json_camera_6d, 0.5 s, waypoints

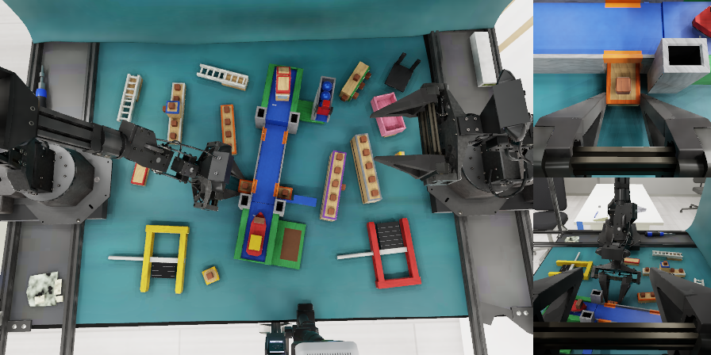R 180 -64 517, -100 3 3, -2 -98 21, 64. L -67 18 797, 69 26 68, -17 96 -20, 31. Camera 800, 0 -21 -98
{"right": {"position": [0.180, -0.064, 0.517], "rotation": [-0.036, -0.210, -0.977, -0.020, -0.977, 0.211], "gripper": 0.064}, "left": {"position": [-0.067, 0.018, 0.797], "rotation": [0.706, -0.023, -0.707, -0.170, 0.965, -0.201], "gripper": 0.031}}

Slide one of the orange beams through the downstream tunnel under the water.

{"right": {"position": [0.180, -0.064, 0.517], "rotation": [-0.034, -0.212, -0.977, -0.020, -0.977, 0.212], "gripper": 0.064}, "left": {"position": [-0.068, 0.018, 0.795], "rotation": [0.709, -0.028, -0.705, -0.165, 0.965, -0.204], "gripper": 0.046}}
